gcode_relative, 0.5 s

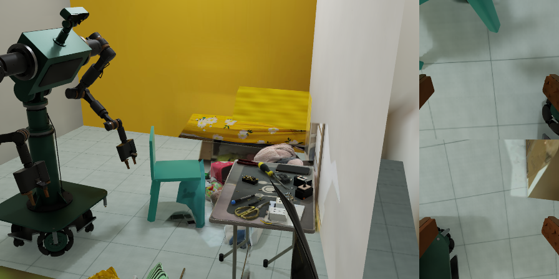R 364 -413 -15, 25 -1 -97, -1 -100 1, 72. L 290 418 -203, 26 0 -97, 4 -100 1, 72. Base. Head 0 39. Camera 1645 -1626 843, -35 87 -34, 93 38 0

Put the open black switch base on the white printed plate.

T1 G91 G1 X-0.4 Y0.0 Z-0.2
T2 G91 G1 X27.6 Y-59.9 Z41.5 A1.2 B-1.3 C-6.4 S71.3
